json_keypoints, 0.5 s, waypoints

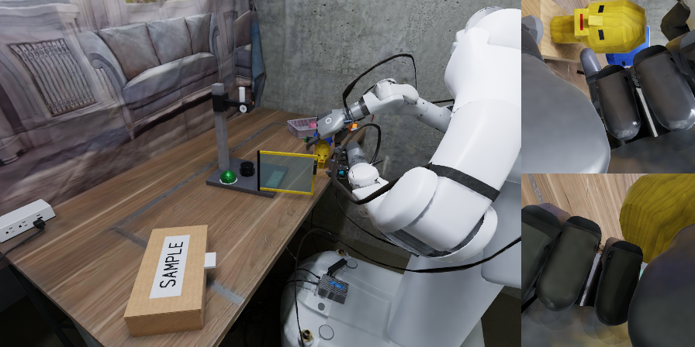R 366 -109 108, 27 -43 -86, -92 -36 -11, 88, tips -56 -111 235, -56 -219 235, -13 -140 136, 7 -140 130, 21 -146 122. L 307 -27 85, 90 -20 -40, -1 -90 43, 37, tips -62 147 220, -62 194 220, -25 149 130, -6 151 126, 10 156 118. Camera 98 807 546, 44 -74 -51, -86 -51 0
{"right": {"points": [333.6, -57.1, 211.7, 416.3, -89.1, 114.4, 316.7, -128.3, 102.4], "thumb": [-56.0, -111.2, 234.6], "index": [-55.6, -218.8, 234.7], "middle": [-13.4, -140.5, 136.2], "ring": [6.8, -140.1, 130.3], "little": [20.7, -146.3, 122.0]}, "left": {"points": [199.9, -3.0, 132.9, 307.1, -52.6, 97.2, 307.5, -0.9, 72.6], "thumb": [-62.0, 146.9, 219.8], "index": [-61.5, 193.6, 220.2], "middle": [-24.8, 149.2, 130.4], "ring": [-5.7, 150.7, 125.6], "little": [10.2, 156.2, 118.3]}}

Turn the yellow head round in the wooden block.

{"right": {"points": [334.1, -58.1, 206.4, 417.4, -90.1, 109.1, 315.3, -130.3, 97.4], "thumb": [-55.9, -111.4, 234.7], "index": [-55.5, -218.6, 234.8]}, "left": {"points": [199.9, -2.9, 132.8, 307.1, -53.8, 97.7, 307.5, 0.4, 71.9], "thumb": [-61.9, 147.2, 219.8], "index": [-61.2, 192.9, 220.1]}}
